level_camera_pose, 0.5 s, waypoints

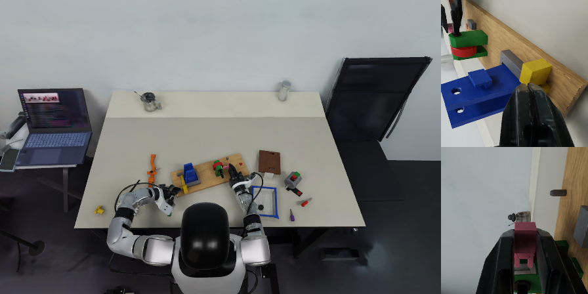R 67 1003 592, -34 1 94, -1 100 -2, 15. L -151 1004 475, 70 58 42, -49 82 -30, 0. Camera 1068, 2 82 57, 100 -2 0
R517751398466501594499600498015 L462751369570558542451582470000

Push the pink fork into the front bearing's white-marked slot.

R518751398466502594500600498000 L459756370565564541445577467000
